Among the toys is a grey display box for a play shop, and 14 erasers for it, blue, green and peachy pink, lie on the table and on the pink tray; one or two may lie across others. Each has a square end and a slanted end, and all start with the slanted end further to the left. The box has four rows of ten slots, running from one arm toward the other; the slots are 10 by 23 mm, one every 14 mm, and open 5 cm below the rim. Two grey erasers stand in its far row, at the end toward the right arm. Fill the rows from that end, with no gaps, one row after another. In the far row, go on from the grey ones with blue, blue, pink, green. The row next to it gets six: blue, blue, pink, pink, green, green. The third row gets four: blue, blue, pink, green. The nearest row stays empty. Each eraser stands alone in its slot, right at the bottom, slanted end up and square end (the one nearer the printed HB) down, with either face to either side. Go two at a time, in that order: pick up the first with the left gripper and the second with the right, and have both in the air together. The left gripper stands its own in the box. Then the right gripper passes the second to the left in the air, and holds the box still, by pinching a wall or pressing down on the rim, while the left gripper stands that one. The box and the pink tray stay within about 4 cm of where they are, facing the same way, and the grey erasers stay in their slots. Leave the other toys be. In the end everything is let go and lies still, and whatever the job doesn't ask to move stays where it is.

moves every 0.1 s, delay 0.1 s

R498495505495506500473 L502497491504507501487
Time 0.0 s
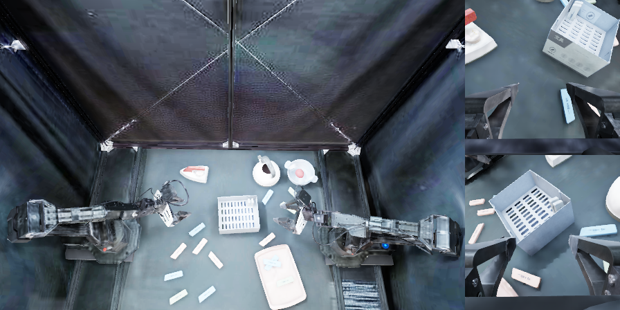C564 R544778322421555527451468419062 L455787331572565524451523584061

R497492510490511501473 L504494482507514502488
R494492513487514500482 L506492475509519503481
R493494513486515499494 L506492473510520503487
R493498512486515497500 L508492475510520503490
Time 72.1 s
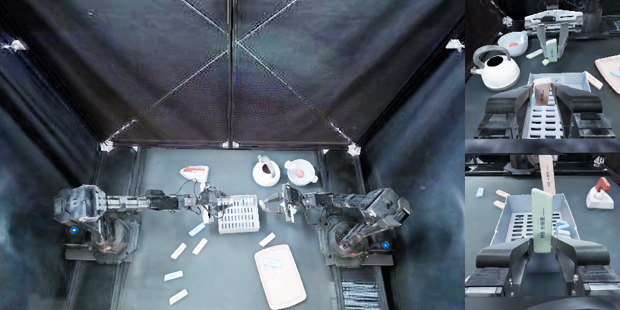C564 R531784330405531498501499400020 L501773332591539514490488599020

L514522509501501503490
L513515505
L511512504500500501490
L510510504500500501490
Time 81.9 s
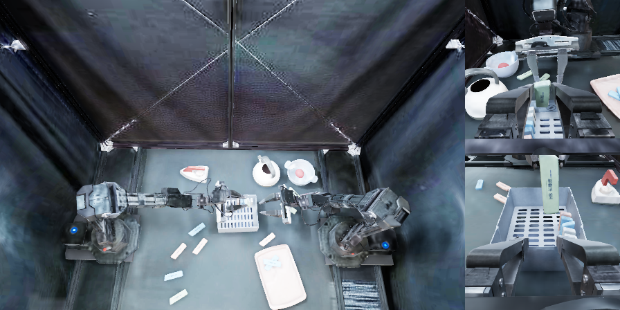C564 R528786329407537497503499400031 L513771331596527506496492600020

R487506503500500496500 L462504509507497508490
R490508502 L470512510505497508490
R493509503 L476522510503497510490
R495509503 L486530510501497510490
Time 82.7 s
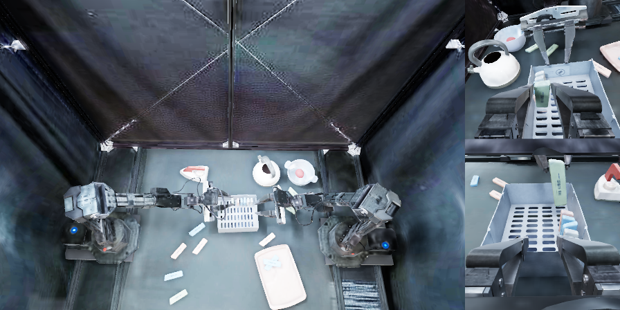C564 R523790329408539497503498400032 L501780334590541512495483598020

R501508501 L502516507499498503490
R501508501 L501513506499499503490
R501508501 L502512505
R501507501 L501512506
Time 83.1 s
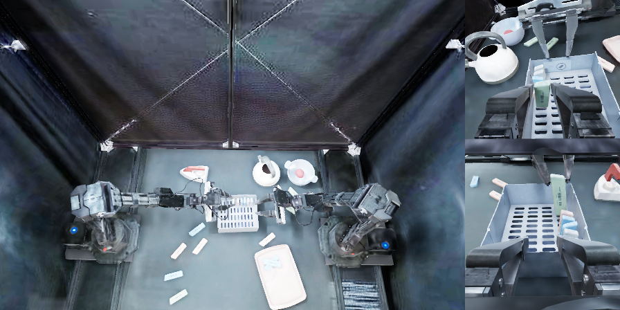C564 R523790329408538497503498400032 L503784335589544511495484599020

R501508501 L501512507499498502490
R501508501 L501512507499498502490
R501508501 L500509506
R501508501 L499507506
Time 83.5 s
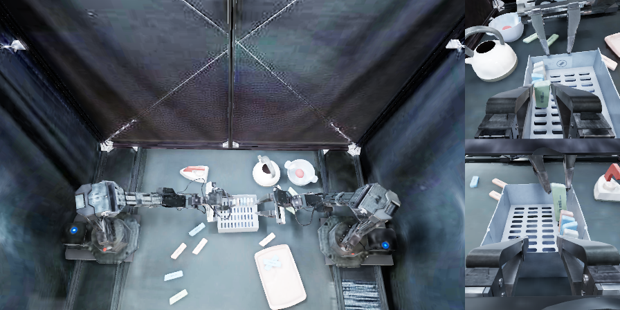C564 R523790329408538497503498400032 L503787336588545511495485599020

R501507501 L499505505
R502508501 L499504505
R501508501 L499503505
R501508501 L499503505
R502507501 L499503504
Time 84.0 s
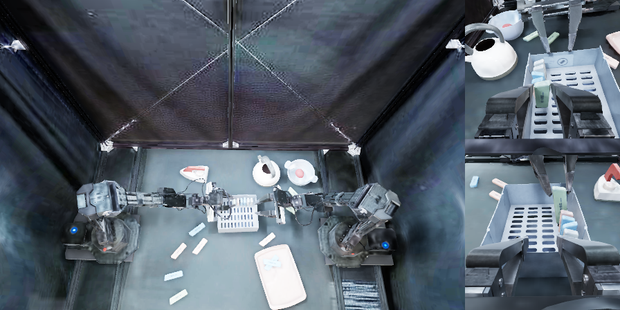C564 R523790329408538497503498400032 L503788336588546512495485599020

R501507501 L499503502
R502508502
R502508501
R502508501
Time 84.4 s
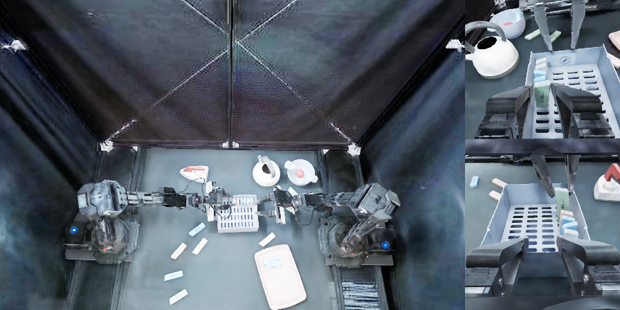C564 R523790329408538497503498400032 L503788337588546512494485599020

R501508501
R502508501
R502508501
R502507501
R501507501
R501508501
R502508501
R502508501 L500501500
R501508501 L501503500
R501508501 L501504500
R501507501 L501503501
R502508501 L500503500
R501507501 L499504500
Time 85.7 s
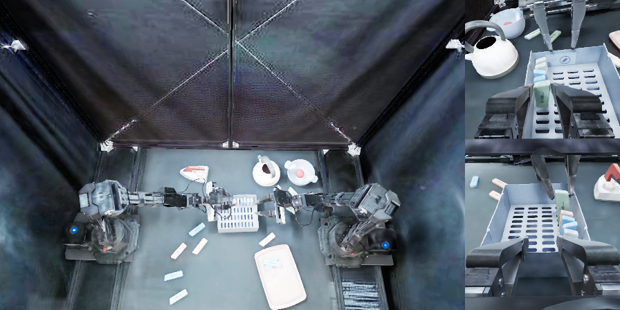C564 R523790329408538497503498400032 L504789337588546512494485599020

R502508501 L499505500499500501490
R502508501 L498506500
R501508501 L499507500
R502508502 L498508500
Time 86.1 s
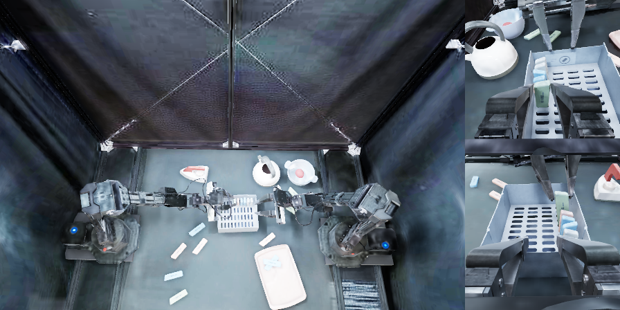C564 R523790329408538497503498400032 L504790337588546512494485599020

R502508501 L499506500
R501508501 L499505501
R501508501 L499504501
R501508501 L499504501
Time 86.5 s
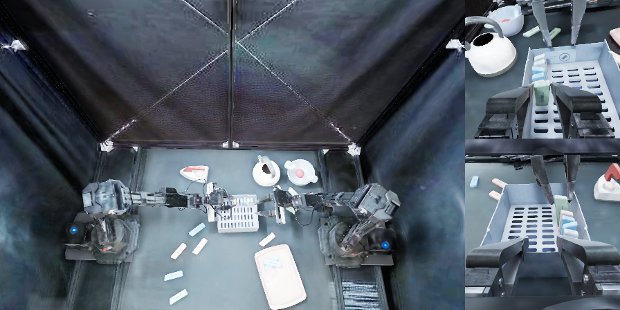C564 R523790329408538497503498400032 L504791337588546512494485599020

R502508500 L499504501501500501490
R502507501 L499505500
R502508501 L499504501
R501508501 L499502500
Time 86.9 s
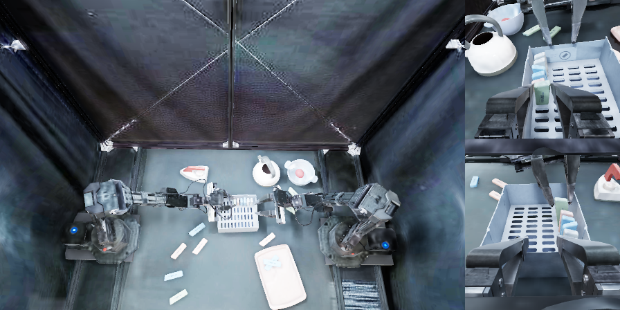C564 R523790329408538497503498400032 L504792337588547512495484599020

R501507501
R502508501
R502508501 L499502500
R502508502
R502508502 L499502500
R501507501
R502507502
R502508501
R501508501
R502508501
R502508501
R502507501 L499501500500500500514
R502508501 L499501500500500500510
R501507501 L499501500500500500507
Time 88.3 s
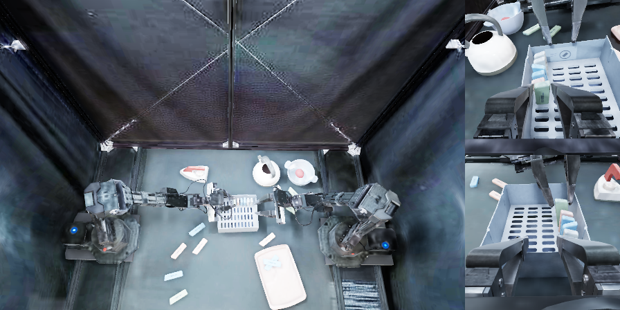C564 R523790329408538497503498400032 L504793337587547512495484599024

R502508500
R501507501
R502508501
R502508501 L499493500500500499500
R501507502 L499485501501500497500
R500503501502499499500 L499478501501500495500
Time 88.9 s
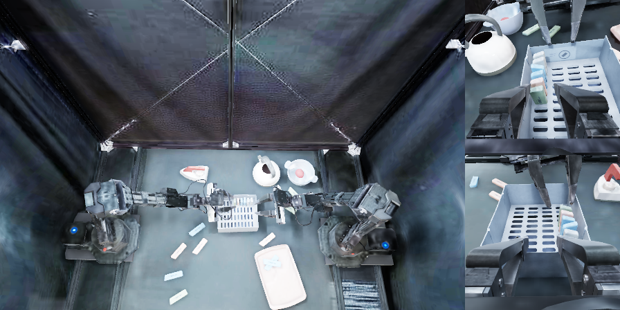C564 R523790330408538497502498400032 L504792337588547512495484599028

R500500502502499500500 L501472500502500494500
R500496502503500501500 L492474489506504498500
R500492502503500502500 L484476479510508502500
R501486501504500503500 L478482470513512505505
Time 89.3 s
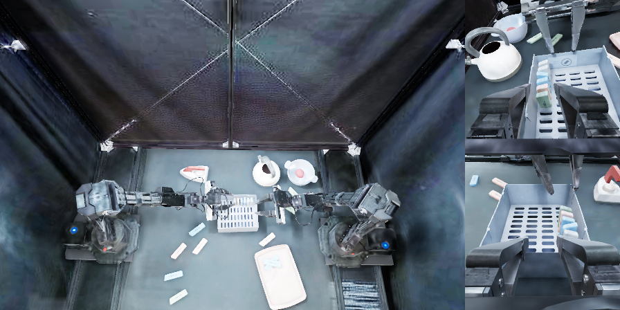C564 R523790330408538497503501400032 L502786337589544513495480598028

R502480500504500504500 L477485464515514506505
R507481489505502501500 L476491465516514507500
R510484477505503496500 L477494467516514508500
R513493466503503491500 L478498469515514508500
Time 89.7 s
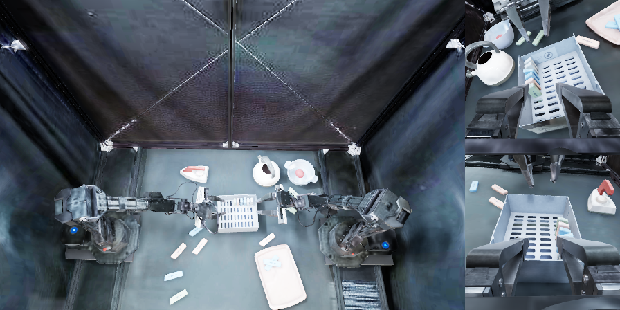C564 R524784328407536501502506400032 L493782327587549509512462592033

R514502462501504488500 L479499470514514507500
R511505475500503491500 L486500478509510505500
R510507475498502490500 L486500480510510504500
R513510473496503487500 L483501478512512505500
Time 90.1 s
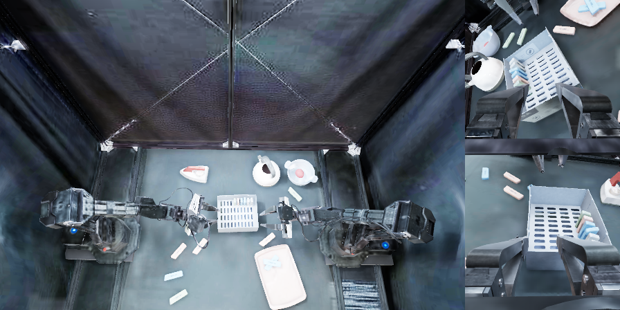C564 R528783316412547504500509400032 L486782320583555505528450582033

R510507474497502489500 L487500480509510504500
R511508472496501488505 L487501478509510504500
R512510470494502485505 L484502477512512505500
R509507475495501488500 L487502480509510504500
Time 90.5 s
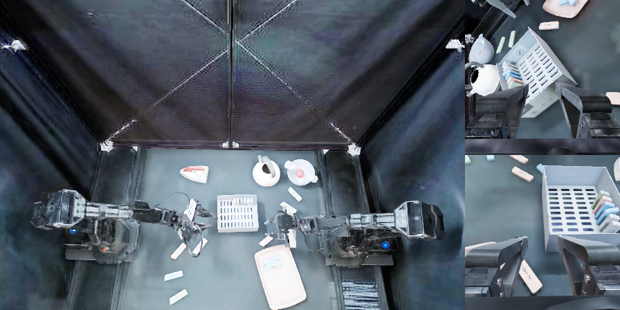C564 R533786306420560504498504400035 L481782314581559503541442570033

R506503476496501487500 L486502479509511504500
R506503474495502484500 L483502479511513504500
R507503469494502482500 L480503474514516505500
R508504468493502481500 L480503473515517505500
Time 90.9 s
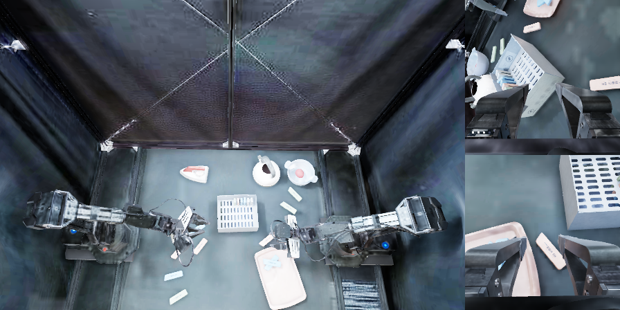C564 R537790297433574501497499400036 L475783308578563500552435556033

R507504471494503480500 L480504473515517505500
R506503472495504480500 L480504475514516504500
R505504476496504480500 L480505475514517504500
R504505479497504480500 L480504475514518504500
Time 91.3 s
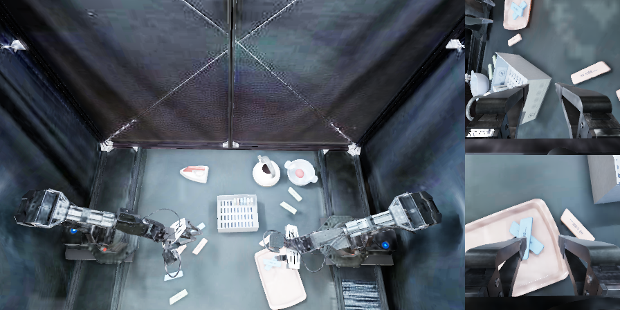C564 R541792286454589497492493401036 L468784300574567497564430531033

R503509481498504480500 L480505476514517504500
R503511481498504481500 L480505477513516503500
R502517485499504480500 L480505477514517503505
R501522489501505480500 L481505477514518503505
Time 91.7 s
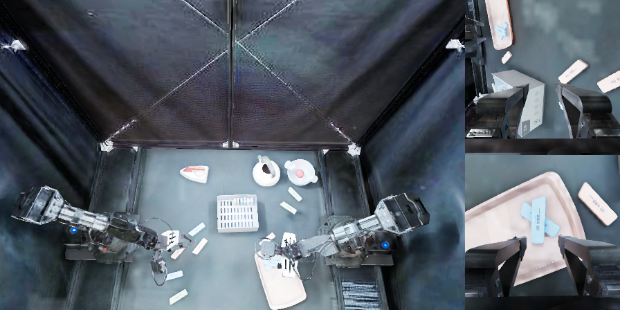C564 R545797280478597496485493401036 L462784292571570494570429504034

R497514494501503488500 L481505478514518502500
R495505497500501495500 L481505479513518502500
R494498498 L481505480513518501500
R495498500 L482505479513518501500
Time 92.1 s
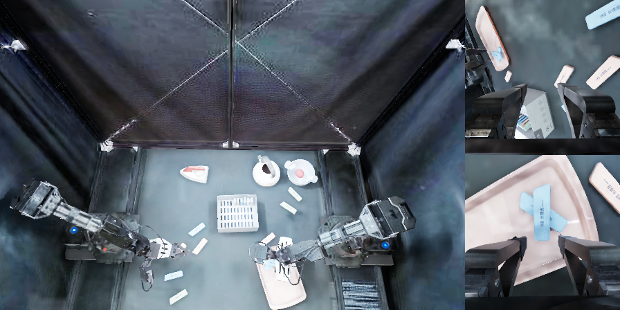C564 R546802278493600497481496402036 L455785285568572490569432476037

R494497500 L482505479513518501500
R494497500 L482506480514518501500
R496498501 L483505481514518500500
R497499501 L483506482514518500500
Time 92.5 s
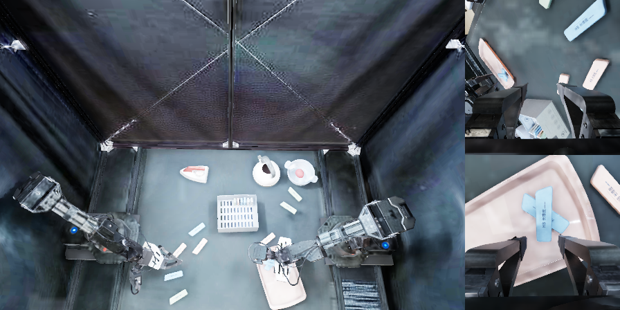C564 R545802277492600497481495402036 L449786279566574487561437452037

L484508483515518501500
L484509485515517501500
L485509485515517501500
L485510485516517500500
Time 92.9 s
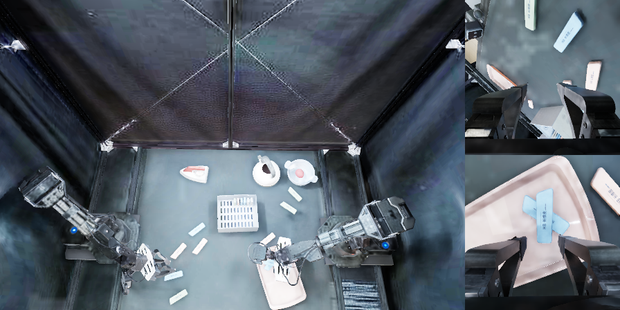C564 R544801277492600497481495402036 L444787273564576486548447430037

L486516487517516502500
L486521486518516504500
L490525490518512506500
L493522491515509505500
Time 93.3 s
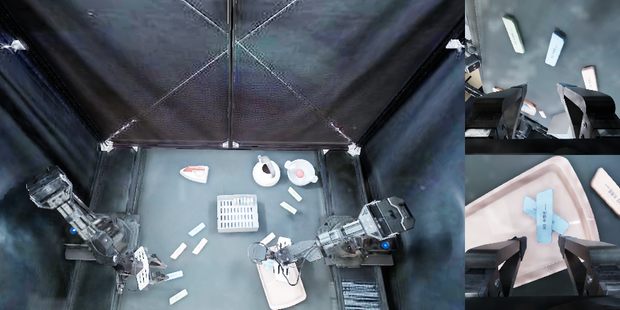C564 R544801277492600497481495402036 L439793269558580489535463414037

L497518492513507504500
L499510493508505502500
L500508494507504501500
L501507494506504501500
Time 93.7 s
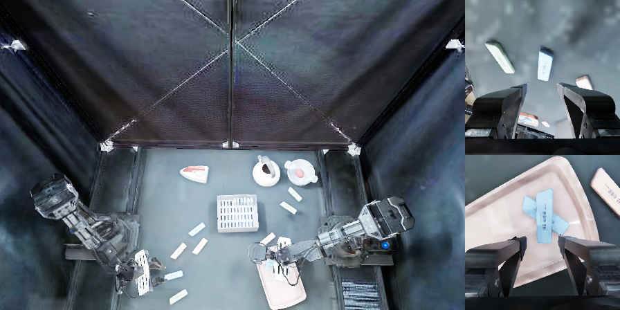C564 R544801277492600497481495402036 L437799268554584496530477407037

L500507493506504501500
L500506493506504501500
L500506494506504501500
L500507494506504501500
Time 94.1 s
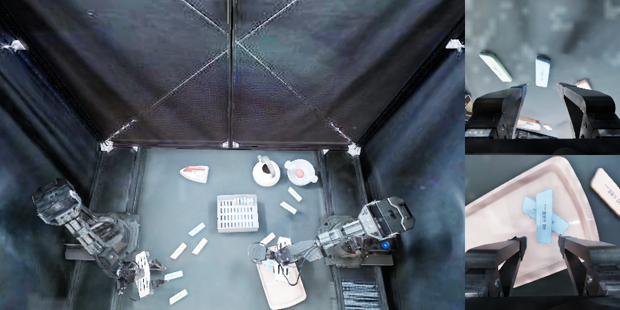C564 R544801278492600497481495402036 L437802268552586500528483405037

L501506494505504501500
L501503495503503500500
L501500495
L501499496
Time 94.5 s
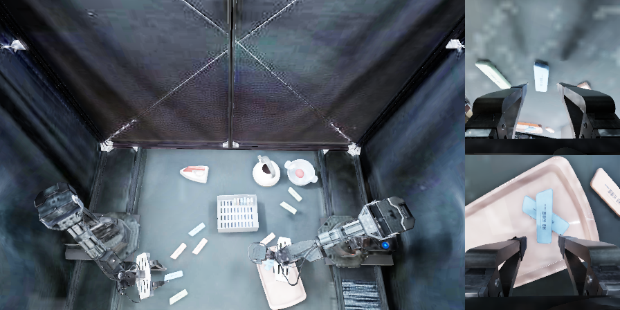C564 R544801278492600497481495402036 L436805267550586503525489404037

L501499496
L501499495
L501499496
L500500498
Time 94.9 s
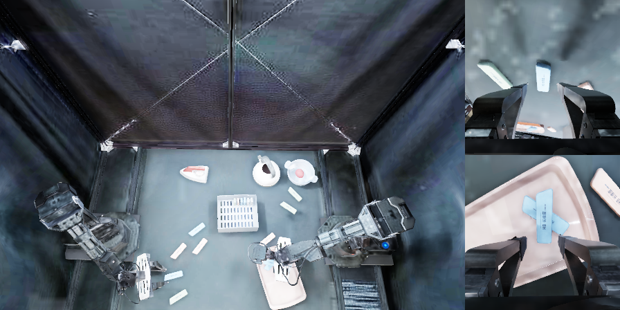C564 R544801278492600497481495402036 L437805267551586503524489403037

hold
hold
hold
R500504500501500499500 L501504500502500501500
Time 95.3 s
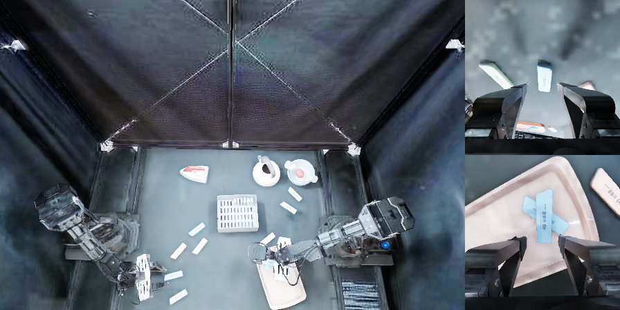C564 R544801278492600497481495402036 L437804266551586503524489403037

R499507500501500498500 L501507499503500502500
R499510500501500497500 L500510500504500503500
R500511500501501496500 L499512501505500503500
R500512501502501496500 L499513502505500503500
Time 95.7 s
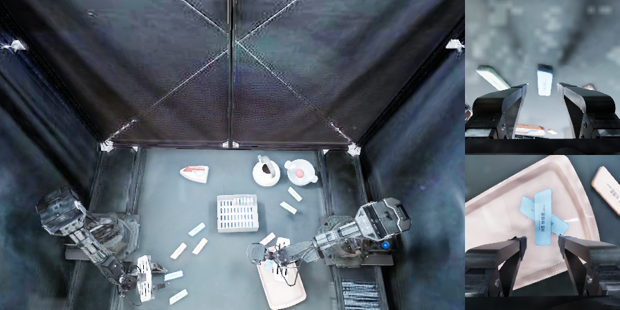C564 R544804278495600498482497402036 L437807266549587506524493403037

R501512501502501496500 L499513503505500503500
R502511501501500496500 L498511503504500503500
R502510500501500497500 L498509503503500502500
R502506500 L499505502
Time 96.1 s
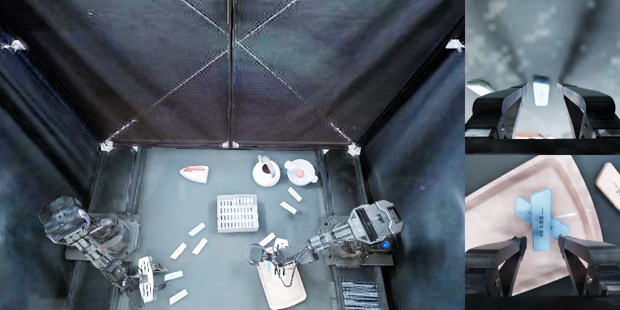C564 R545808278500600500481500402036 L436811267546588511524500403037

R501502500 L499503501
R500501500500501500464 L498503502501500501462
R500501500500501500464 L498503502501499502462
R501501499500500500477 L498503501500499502476
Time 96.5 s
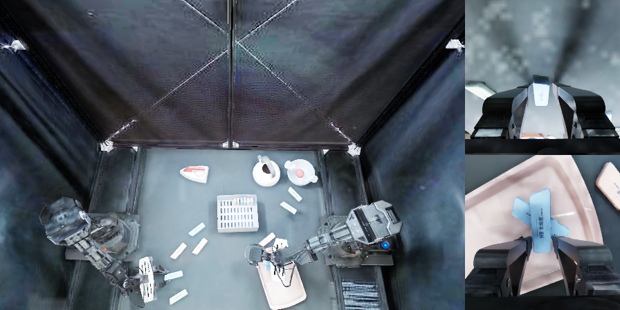C564 R545809278501600501481501402022 L437811267546588512524501403022

R501501499500501500480 L497503501500500501480
R501501499500500500480 L497503502500500501480
R500501499500500500480 L498503501500500501480
R501494499499500502490 L498496501498500499490
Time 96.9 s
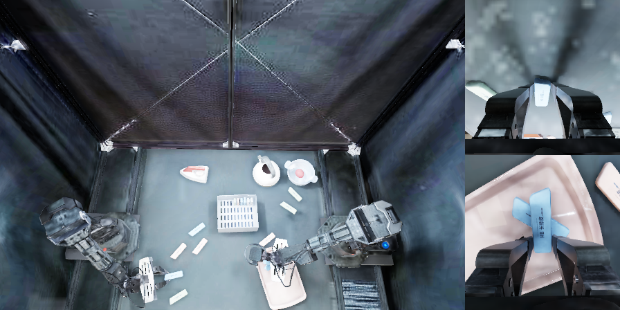C564 R545809278501600501481501402021 L437811267546588512524501403020

R501487498498500504490 L498489501495500498490
R500481499498500507490 L499483501493500496490
R500479500498499507490 L499480501493501496490
R498481508499498512490 L503481503490495496490
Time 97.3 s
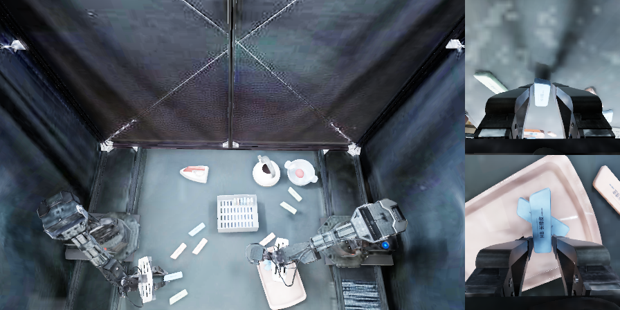C564 R544805278496600499480498402021 L437807265549587507524494403020

R496485516501496517490 L508481506487490497490
R495488521502496520490 L511482508486487497490
R495490522502497518490 L511484509487487497490
R497492519502497514490 L508487508489489498490
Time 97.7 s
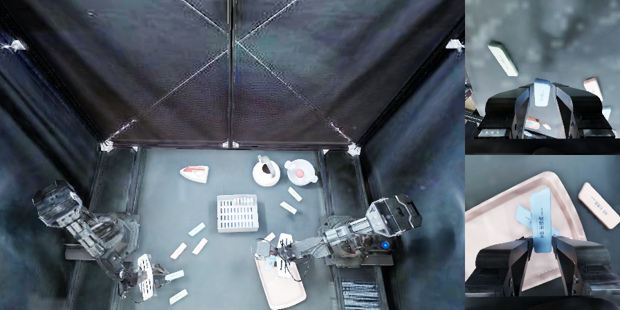C564 R543800281479598498484495401021 L440801265552585499532480407020

R498494515502498511490 L506490507492491499490
R498496512502498509490 L505493507493493499490
R499497510502498508490 L504494505494494499490
R500497510502499507490 L504494505494494499490
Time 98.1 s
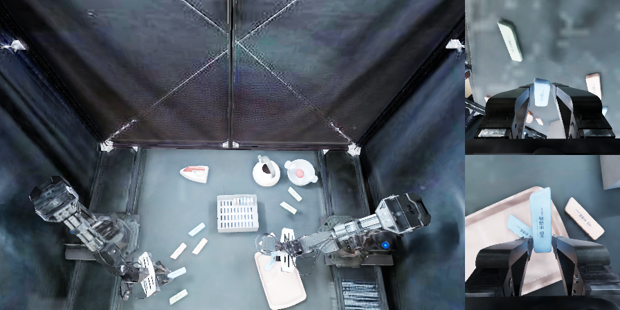C564 R541798286465594499488494401021 L443797266554584495540469414020

R499496509501499507490 L504494506495494499490
R500497510501499506490 L505494506495494499490
R500498508501499505490 L503496505496495499490
R501499505 L502498503498497500490
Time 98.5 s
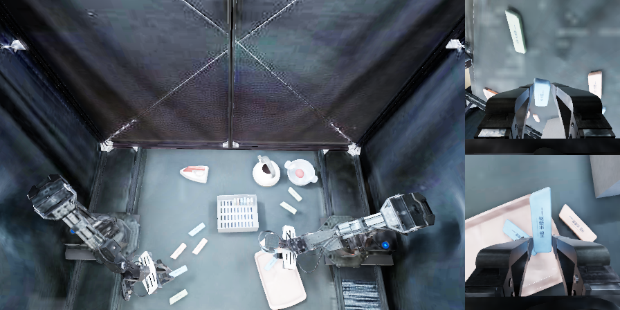C564 R540797288456590499490494401021 L444794267556582493545462419020

R501501503 L500500503
R502501503 L501500503
R502501503 L501500503
R502501503 L501500502
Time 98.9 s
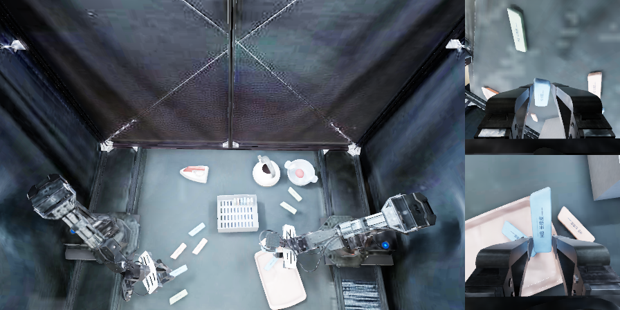C564 R540796289455589499491495401021 L444794267556583493546461420020

R501500502
hold
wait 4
R497495509501500507490 L507495503494495499490
R495489518502499515490 L513490505489489498490
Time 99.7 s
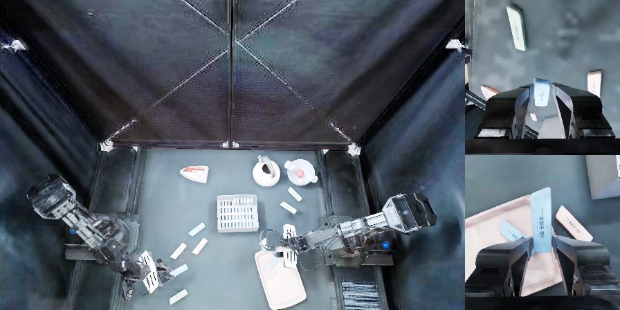C564 R540796289455589500491495401021 L445794268556582493547461421020

R492486524503498520490 L519487507486484498490
R492487526504497521490 L520486506485483499490
R492488527505497521490 L523484505484483498490
R491488529505498521490 L523483506483483497490
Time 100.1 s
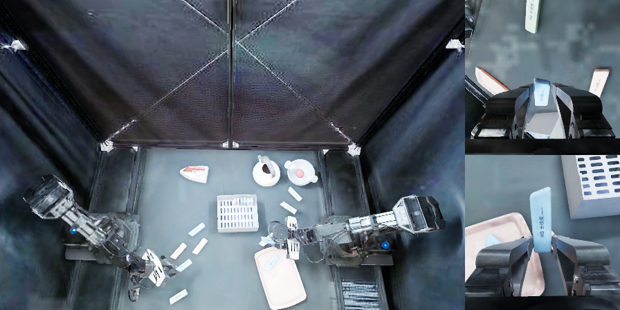C564 R538792298435576502495498400021 L451790271559580491559449437020

R491487531505499520490 L524484506483483497490
R490486532505498520490 L525484506483483497490
R491487533505498519490 L525485507484483498490
R492488534503498518490 L525486508484483498490
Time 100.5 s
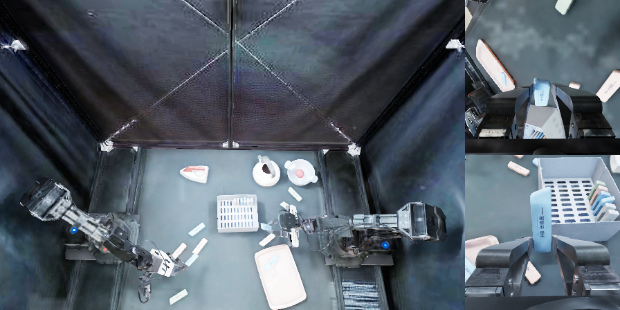C564 R535786311418556506495505400020 L458786274563577489568438461020

R491488533501497517490 L525488510484482498490
R491488534499497516490 L526488510483483497490
R491497532495496513490 L527488510483483497490
R489502532492495512490 L527487511483483497490
